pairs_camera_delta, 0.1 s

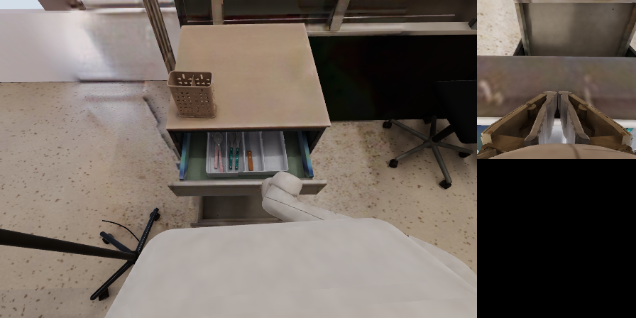R 129 118 874, 0 9 100, -100 2 0, 0. Camera 1454, 0 -46 -89

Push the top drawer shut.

position x=-3 y=-22 z=+9 rotation rx=+1.5 ry=-0.5 rz=+0.3
